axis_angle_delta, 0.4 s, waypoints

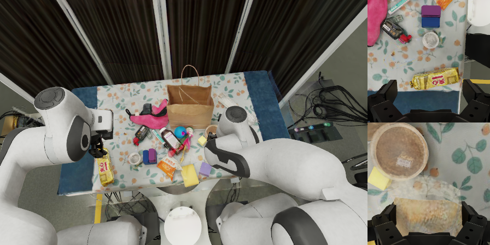R 323 -223 106, -2 1 -100, -37 -93 0, 75. L 331 245 311, 0 -1 -100, -100 -1 0, 85. Camera 61 -36 1045, 39 -3 -92, -11 -99 -2

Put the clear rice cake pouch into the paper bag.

right position: -0.6 -0.1 1.1; rotation: -0.30 -0.90 -0.33 1.1; gripper: 7.5
